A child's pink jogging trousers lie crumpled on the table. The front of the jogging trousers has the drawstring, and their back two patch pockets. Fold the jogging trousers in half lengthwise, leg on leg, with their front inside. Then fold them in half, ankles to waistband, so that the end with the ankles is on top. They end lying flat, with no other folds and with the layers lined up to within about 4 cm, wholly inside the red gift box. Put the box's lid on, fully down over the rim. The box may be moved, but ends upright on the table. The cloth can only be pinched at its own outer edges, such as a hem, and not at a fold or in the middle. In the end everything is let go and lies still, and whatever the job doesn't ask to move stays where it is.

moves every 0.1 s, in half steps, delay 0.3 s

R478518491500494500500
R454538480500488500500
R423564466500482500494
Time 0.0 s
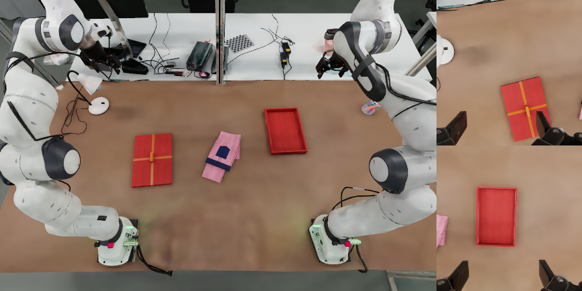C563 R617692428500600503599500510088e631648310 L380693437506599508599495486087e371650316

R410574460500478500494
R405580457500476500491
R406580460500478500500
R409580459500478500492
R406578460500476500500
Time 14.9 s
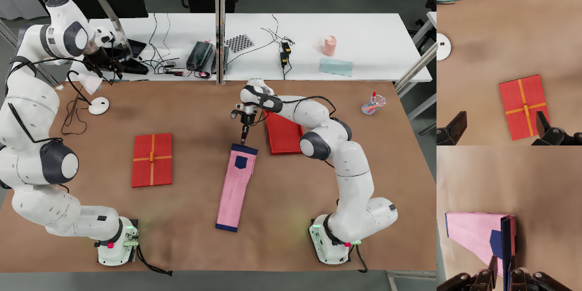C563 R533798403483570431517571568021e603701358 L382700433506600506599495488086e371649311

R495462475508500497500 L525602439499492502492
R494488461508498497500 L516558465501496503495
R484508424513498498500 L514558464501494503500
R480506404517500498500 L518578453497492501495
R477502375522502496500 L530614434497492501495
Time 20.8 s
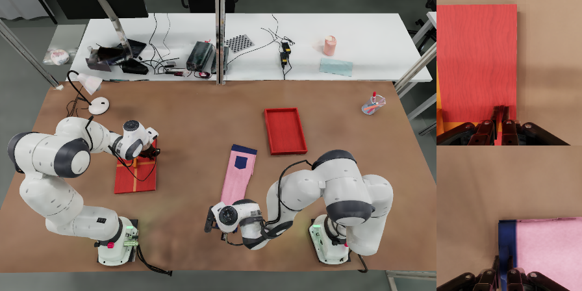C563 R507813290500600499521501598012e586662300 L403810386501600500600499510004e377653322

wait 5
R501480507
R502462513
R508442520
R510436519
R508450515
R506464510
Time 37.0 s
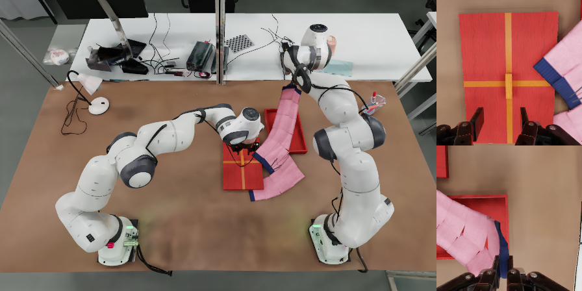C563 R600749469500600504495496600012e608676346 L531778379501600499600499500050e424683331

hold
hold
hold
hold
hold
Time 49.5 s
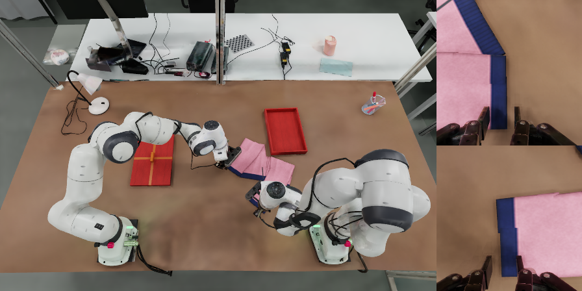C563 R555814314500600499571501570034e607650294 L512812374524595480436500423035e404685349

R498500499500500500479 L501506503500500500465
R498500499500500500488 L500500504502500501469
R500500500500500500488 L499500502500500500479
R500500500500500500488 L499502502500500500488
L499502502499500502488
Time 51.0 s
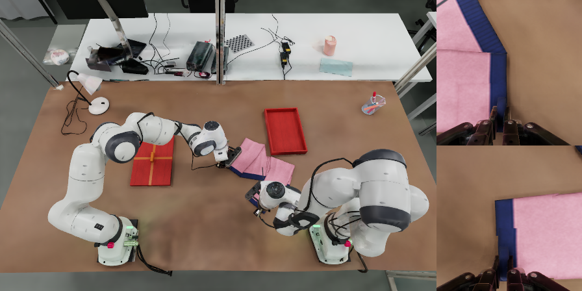C563 R555813315499600500571501570012e608650294 L513813375525595479437499422012e405687350

R513466514 L508468511
R507488504 L502486501
R504498500 L498494499
hold
hold
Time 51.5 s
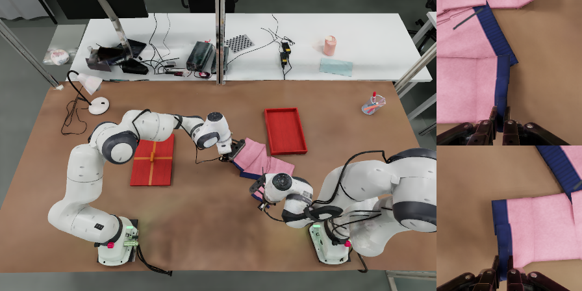C563 R558801319499600500571501570012e627646293 L517802379524595480437499422012e404684348

hold
hold
hold
hold
hold
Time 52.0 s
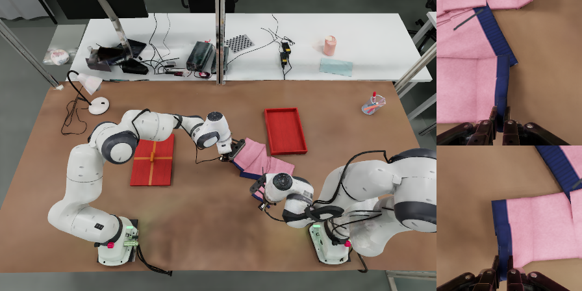C563 R559801319500600500571501570012e628645293 L517802379524595479437499422012e404684348

R501474498 L498474495
R502446496500496500490 L497448489500498500490
R509390487500494500490 L490394477502494501490
R516356479498492499490 L488360467500492500490
R520338474498490499490 L481340454500490500490
R517340475499488497490 L479344450499488502490
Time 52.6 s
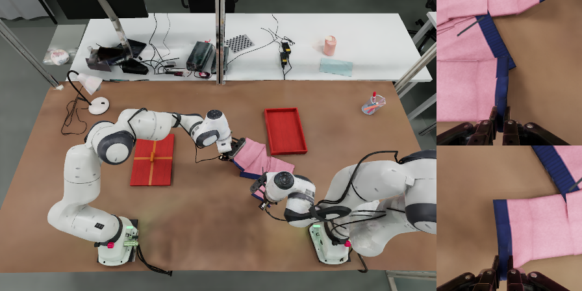C563 R558793318499600500570501572012e638646291 L516793377525595480438499421012e401679345

R516358474499484497490 L475362444500486500490
R515370472499482497490 L477372441500486500490
R517390475498482499490 L472394440500484500490
R516402479498480499490 L475404440498482499490
R514416482498480499490 L475418440498480499490
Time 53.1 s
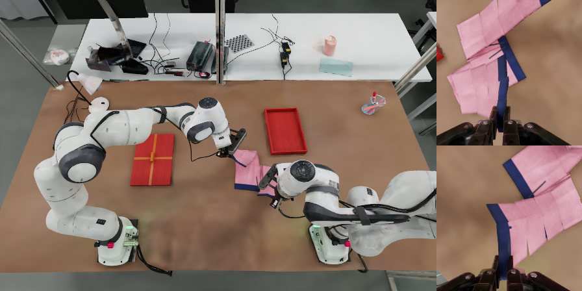C563 R562753313499600500561501579012e674655282 L512753365527595483447500415012e392657324

R512422486498478499490 L473424439500480500490
R510428489498478499490 L476430438500482500490
R509432491498478499490 L478434439500482500490
R506438492498478499490 L479438441498482499490
R505442494498478499490 L481442441498480499490
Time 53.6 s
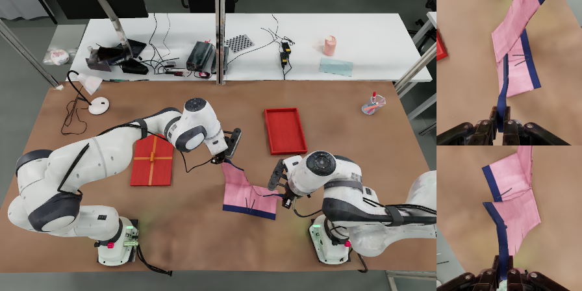C563 R565730309499600500545500589012e682661282 L506730348529595488462500407012e387647292

R505446496498478499490 L483446437500480500490
R502450496498478499490 L485448438501482498490
R500450496499478497490 L486448436501482498490
R498450495501478498490 L486450436498480499490
R497450494500478500490 L491450435498480499490
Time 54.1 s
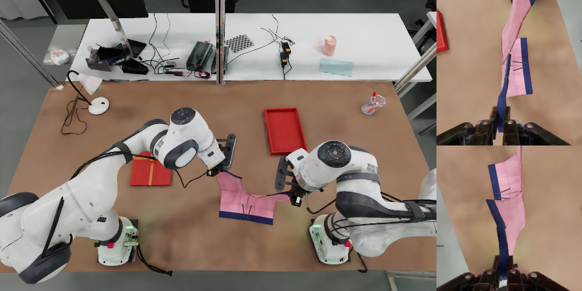C563 R566714308499600499526501597012e683661284 L501715332530595493479499402012e385649264

R497452494498478499490 L492448437500480500490
R497452492499478497490 L493450435500482500490
R493452487499480497490 L497450433500484500490
R495452475500482500490 L500450426498484499490
R498454465500482500490 L504450419500484500490
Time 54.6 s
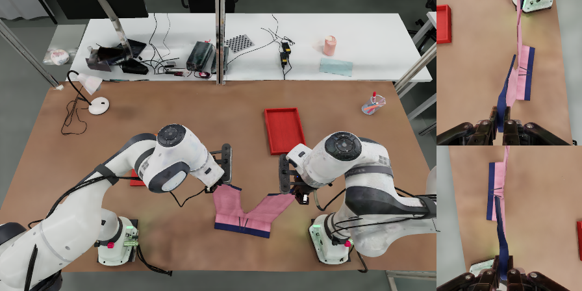C563 R565702307499600499506501600012e680659288 L498702315531595499497499400012e379655249

R503452447498482499490 L509450410501486498490
R503454438498484499490 L511452406501486498490
R506454433498488499490 L512452409500488500490
R508456432499490497490 L514452413500490500490
R506456445499492497490 L513452432500492500490
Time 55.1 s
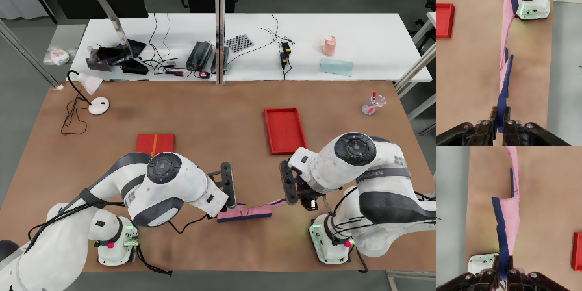C563 R563690299499600500489500599012e676656290 L499690293531595503512500401012e376660240

R504456457498494499490 L509454448
R506458463 L506456463500496500490
R511458463498496499490 L508456463
R509462462 L506458467
R510462464 L507458470
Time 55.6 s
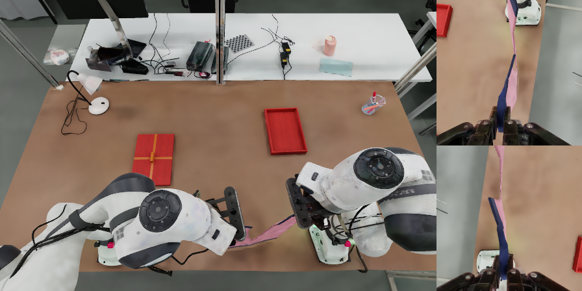C563 R564679285500600499482501598012e672654289 L501679274531595505518500402012e376661238

R511466461 L508462468
R512468455 L509464462
R518478423 L514474430
R523484399 L520480406
R527504392 L522500397
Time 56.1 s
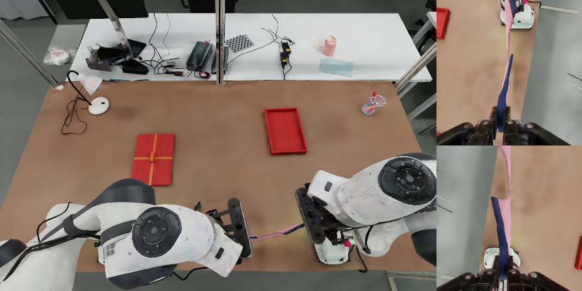C563 R566670276500600499480501598012e669653288 L503670265531595505519499402012e379660240

R524518402 L522514406
R515558440 L514552444498498499490
R508588472496500500490 L509580475496498498490
R503624504489500499490 L500616504491500495490
R500638513488498498490 L496630516489502494490
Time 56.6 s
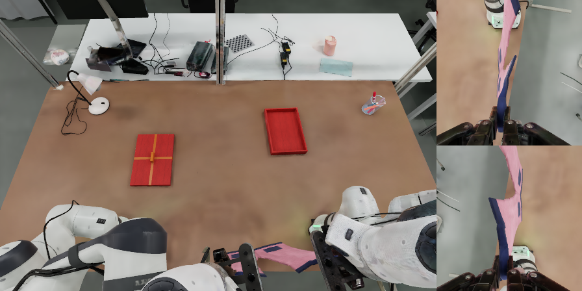C563 R570671253500600499480501598012e670653285 L508672242530595506519500402012e382661239

R495652545485498499490 L489644546488500494490
R489656564482500500490 L487650568485500494490
R481640614480500499490 L478636615483500493490
R471624645481498497490 L470618647483500493490
R462594685479498496490 L462592681480502494490
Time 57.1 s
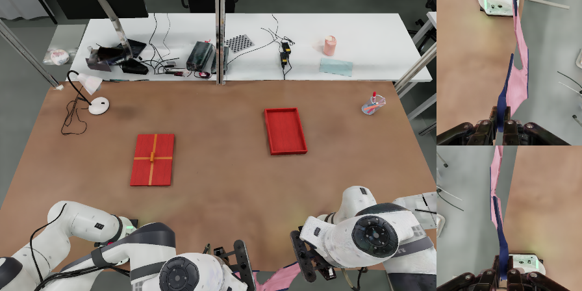C563 R569705258503600491481510598012e680659285 L507706247531595498520491402012e372666232

R457580699479498496490 L462576694479502493490
R455556707481498497490 L463552704479502493490
R456542705482498495490 L464542702480502494490
R459536686484498496490 L467538684484502496490
R461540669486498497490 L471540668486502497490
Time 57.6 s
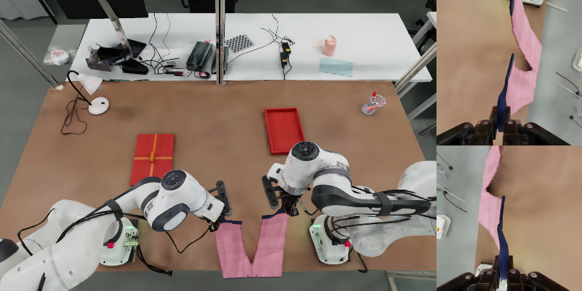C563 R561734303505596473482528594012e671655287 L497734293535592482520474406012e372658243

R463552643486498497490 L477554648486502497490
R466562638485498499490 L478566642484502496490
R467574627485498499490 L480580634482502495490
R466574625485498499490 L482578628482502495490
R467574614485498499490 L483580622481502497490
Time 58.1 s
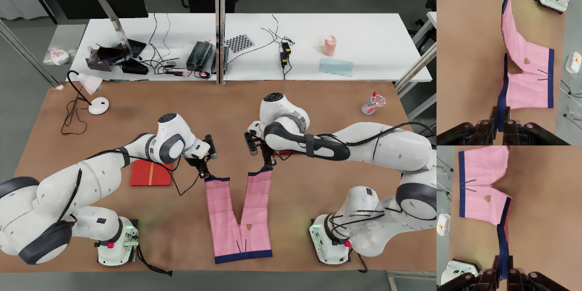C563 R552748350508592461483540590012e631647300 L488748339538586467518458411012e384647281

R468574609485498499490 L484582618481500497490
R471572598487500500490 L486582604483500498490
R473568590487500500490 L485580594483502498490
R476566571488498501490 L490574576484502496490
R477566556489498499490 L492576563484502496490
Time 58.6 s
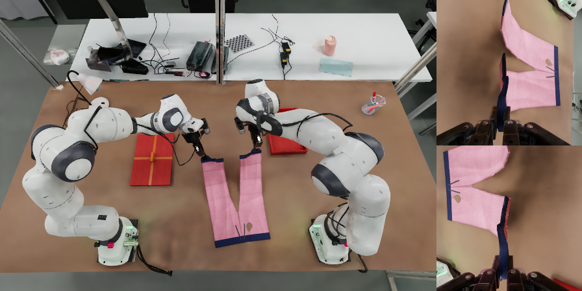C563 R546771382511586451484551585012e592665319 L482771371542577453516442420012e383657327

R481560535491500500490 L496570543488500498490
R484554526493500501490 L499564531491500500490
R490542515 L501554519493502501490
R491534509496498500490 L499548515
R490520502 L499532511
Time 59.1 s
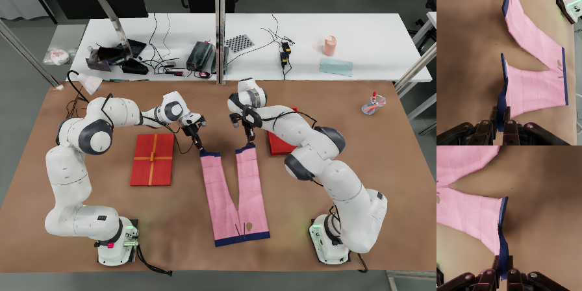C563 R542791398512582443485558580012e582689337 L479791387545568442514431429012e382677351

R493512501 L500520504
R495498497 L501508503
R493494496 L501508503
R493494496 L499506502
R493496496 L499504502
